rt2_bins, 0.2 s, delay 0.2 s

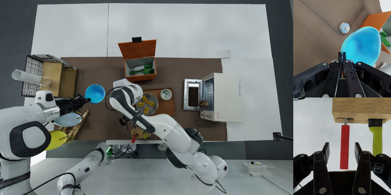R 283 91 206, -88 -13 -46, 17 -98 -4, 47. L 470 336 318, 31 -31 -90, 64 -63 44, 4. Camera 435 -17 874, 9 0 -100, 0 -100 0

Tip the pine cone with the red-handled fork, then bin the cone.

0 129 128 128 128 128 127 117 128 128 127 128 128 128 255
